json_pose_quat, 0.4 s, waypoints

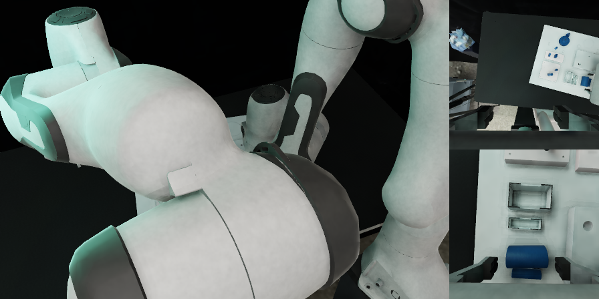R 341 -107 48, 1 0 -100, 98 -20 1, 76. L 332 249 330, 2 1 -100, 0 -100 -1, 78. Camera -301 328 961, 61 -32 -72, -46 -89 0
{"right": {"position": [0.341, -0.107, 0.048], "rotation": [0.004, 0.775, 0.632, 0.002], "gripper": 0.076}, "left": {"position": [0.332, 0.249, 0.330], "rotation": [0.006, -1.000, 0.001, -0.008], "gripper": 0.078}}

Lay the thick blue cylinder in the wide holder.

{"right": {"position": [0.342, -0.106, 0.037], "rotation": [0.003, 0.775, 0.632, 0.001], "gripper": 0.077}}
